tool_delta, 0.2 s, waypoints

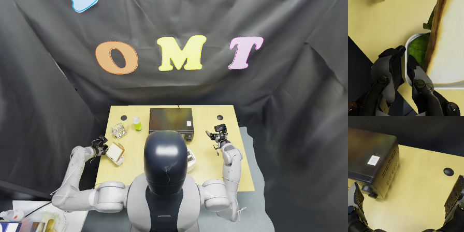R 308 1086 591, -29 27 92, 95 -1 30, 121. L -492 1336 528, 37 80 48, 79 0 -62, 2. Camera 1418, 2 84 54, 100 -3 0

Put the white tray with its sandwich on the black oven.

L503500500500501500498
